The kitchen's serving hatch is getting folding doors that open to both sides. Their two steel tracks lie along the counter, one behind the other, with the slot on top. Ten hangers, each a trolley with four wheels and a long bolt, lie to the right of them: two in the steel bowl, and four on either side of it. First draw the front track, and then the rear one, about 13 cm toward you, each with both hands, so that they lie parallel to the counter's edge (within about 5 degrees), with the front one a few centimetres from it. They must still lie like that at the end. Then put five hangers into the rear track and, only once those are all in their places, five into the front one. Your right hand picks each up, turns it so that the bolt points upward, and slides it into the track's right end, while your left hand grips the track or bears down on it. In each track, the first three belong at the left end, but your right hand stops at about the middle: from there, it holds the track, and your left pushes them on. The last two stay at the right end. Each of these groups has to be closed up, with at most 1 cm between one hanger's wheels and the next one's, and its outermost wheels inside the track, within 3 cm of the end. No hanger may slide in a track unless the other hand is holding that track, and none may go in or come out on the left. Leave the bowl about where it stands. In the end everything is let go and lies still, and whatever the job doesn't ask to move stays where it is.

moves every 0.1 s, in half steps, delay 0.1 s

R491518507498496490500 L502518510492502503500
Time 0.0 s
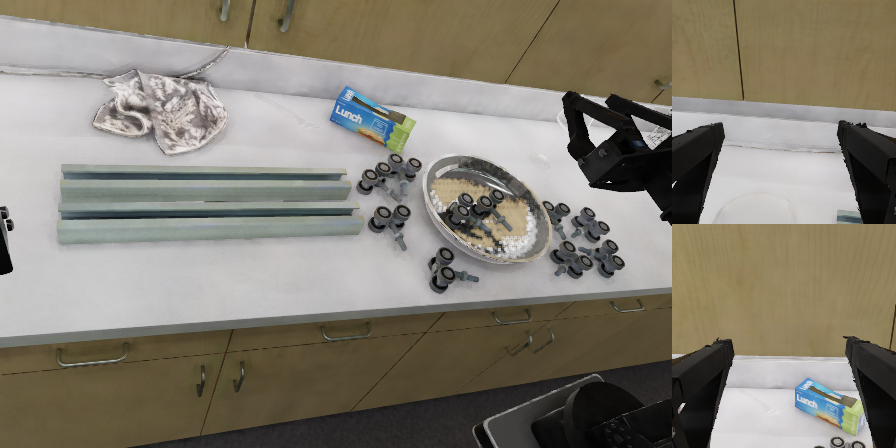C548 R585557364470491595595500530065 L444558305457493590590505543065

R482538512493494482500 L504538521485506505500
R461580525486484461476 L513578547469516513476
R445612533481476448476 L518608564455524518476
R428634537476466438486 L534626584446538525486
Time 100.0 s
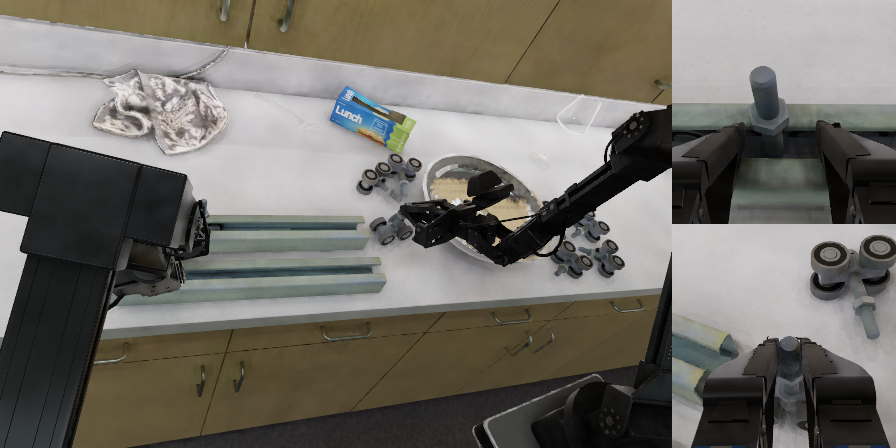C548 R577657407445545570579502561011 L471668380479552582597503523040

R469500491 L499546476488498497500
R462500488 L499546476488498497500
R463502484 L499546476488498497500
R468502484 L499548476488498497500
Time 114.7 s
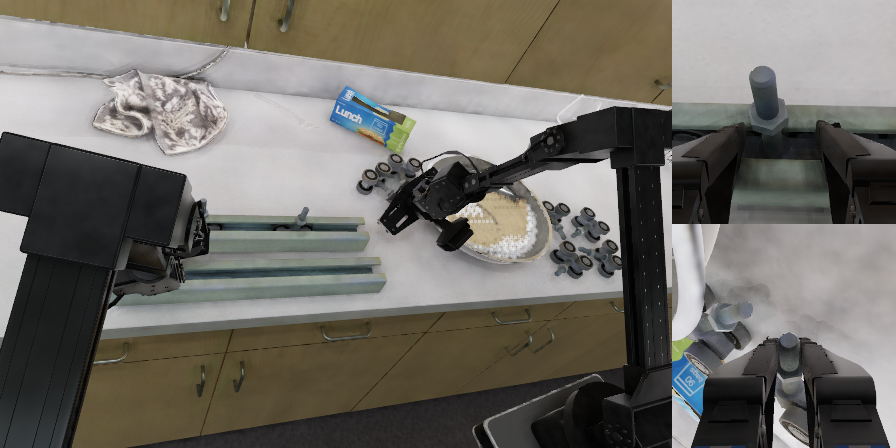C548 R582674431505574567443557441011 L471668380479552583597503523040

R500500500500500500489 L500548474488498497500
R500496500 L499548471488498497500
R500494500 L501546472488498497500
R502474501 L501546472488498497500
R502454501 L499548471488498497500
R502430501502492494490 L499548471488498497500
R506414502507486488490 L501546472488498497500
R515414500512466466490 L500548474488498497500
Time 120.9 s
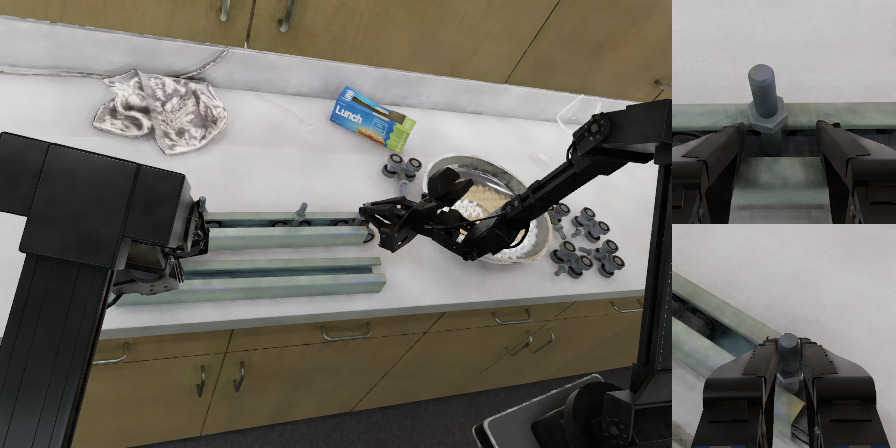C548 R557659402431543558564499577011 L471668381479552583597503523040

R477498473499504497490 L502550470486498496500
R472496473498508499490 L500550470486498496500
R477496477 L501546472488498497500
R485496479 L501548472488498497500
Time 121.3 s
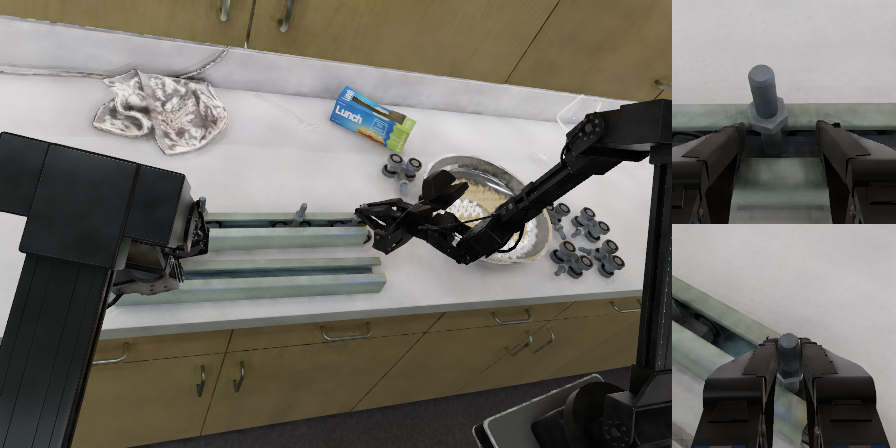C548 R555659401434543561568499574011 L471668381479552583597503523040

R492496483 L501546472488498497500
R493496482 L503548473488498497500
R493496482 L501548472488498497500
R493496482 L499548471488498497500
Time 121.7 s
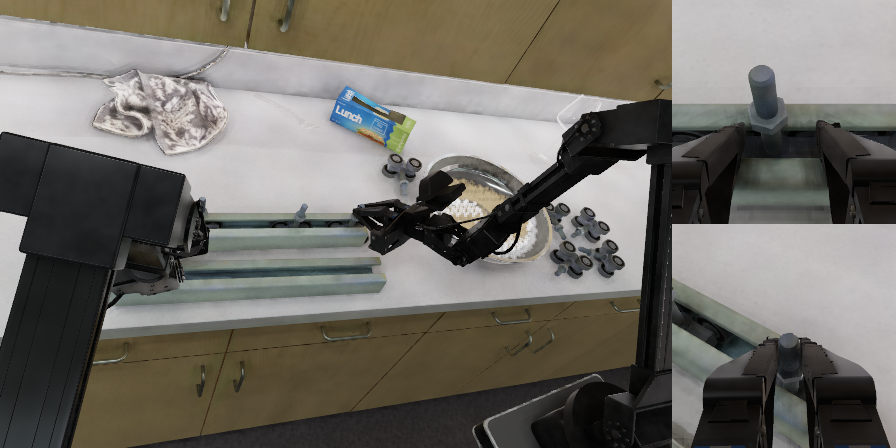C548 R554659401435543562568499573011 L471668381479552583597503523040

R495498487 L499548471488498497500
R494498489 L499548471488498497500
R495498491 L499548471488498497500
R495498491 L502548470486500498500
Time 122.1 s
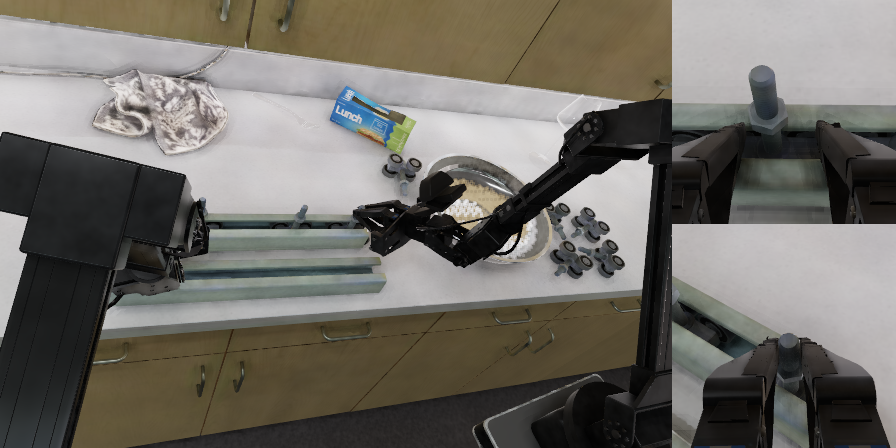C548 R554659400434544562568499573011 L471668381478552583597503524040

R496500494 L501548472486498496500
R497500497 L502548470486500496500
L501548472488500497500
L501546472488500497500
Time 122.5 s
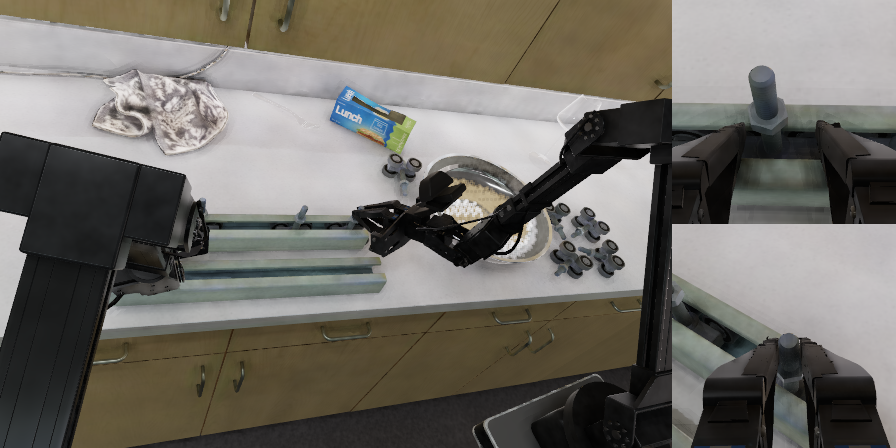C548 R553659399434544561567499574011 L471668380478552583597503524040

L503548473488498497500
L501548472488498497500
R490502498 L501548472487500499500
R482502497499498502490 L499548471487498499500
R467502497 L499548471487498499500
R460502498 L501548472488498497500
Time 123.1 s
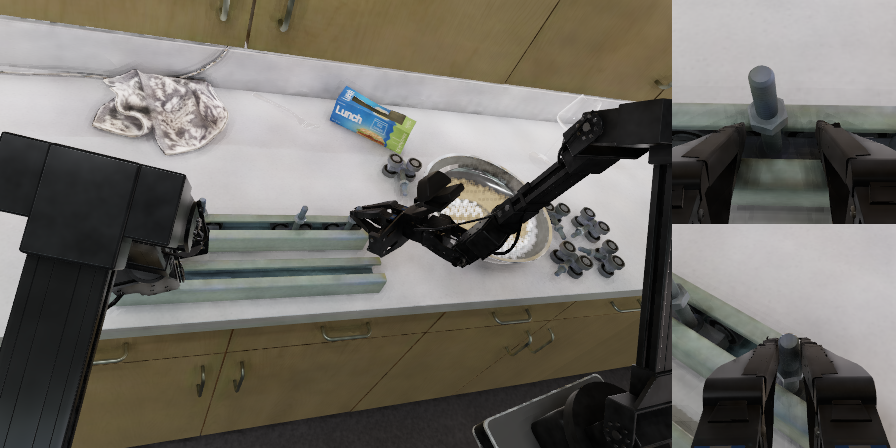C548 R551659398433544560567500574011 L471668380478552583597503524040

R463502500 L501546472488500497500
R471502501503500497490 L499548471488500497500
R484502506 L501546472488498497500
R489502506 L501548472486498496500
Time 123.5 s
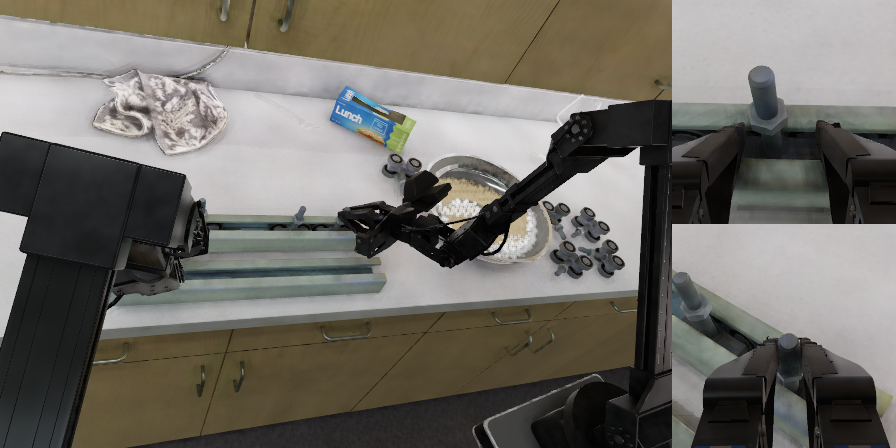C548 R546659396433544560567500574011 L471668380478552583597503523040

R494500508503500499523 L503546473488500497500
R496502509503500499523 L501548472488498497500
R500502511502500501518 L501548472488500497500
R508500517 L503546473488500497500
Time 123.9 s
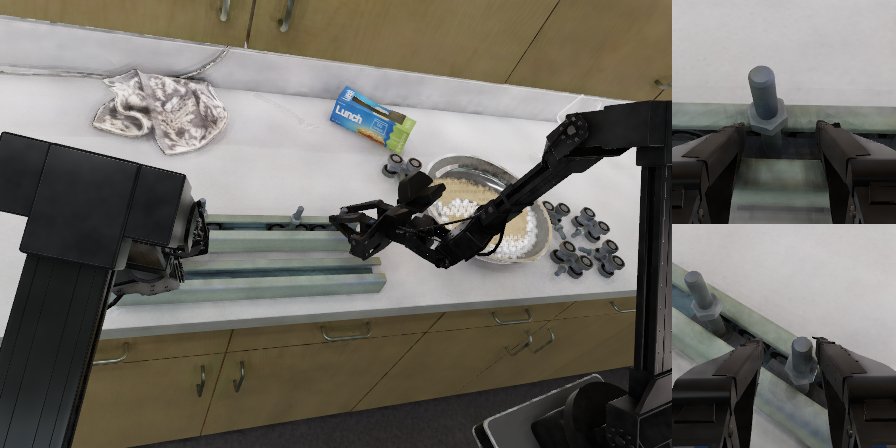C548 R544659395432545558565500576031 L471668380478552583597503523040

R512502518 L499548471488498497500
R513502516 L504548471486498496500
R511504511 L501548472486498496500
R507506505 L503546473488500497500
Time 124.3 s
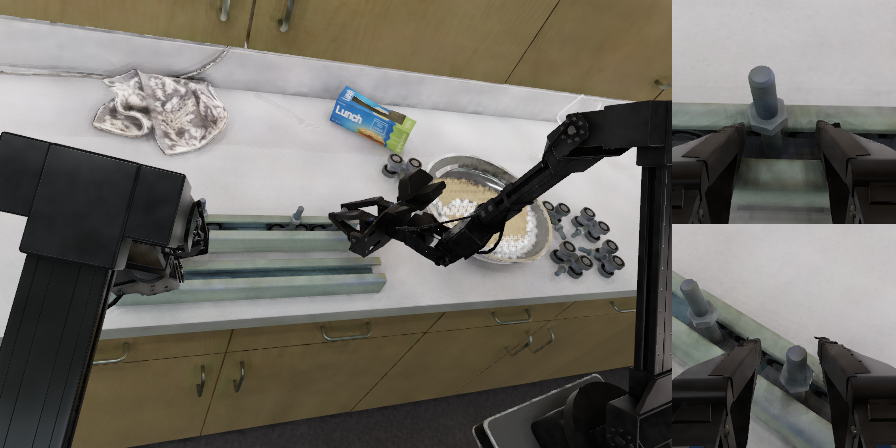C548 R544658397432544559566500575032 L471668380478552583597503523040

R504504500 L499548471488498497500
R510500491 L501546472488498497500
R518498484 L501544472488500497500
R531484474498502499500 L499532471488498497500
